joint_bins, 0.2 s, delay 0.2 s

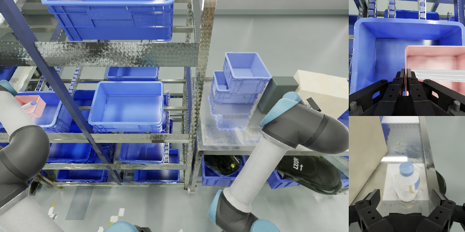R joints -220 -50 91 -165 -124 39, 586 -745 141, 0 -73 -69, -100 0 -1, 85. L joints -132 -42 41 -108 -118 43, 568 916 309, 56 -9 -83, -2 -100 10, 3. Camera -74 65 946, 66 0 -75, 0 -100 0

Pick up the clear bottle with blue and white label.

127 130 127 126 128 127 255 126 131 126 126 129 126 0
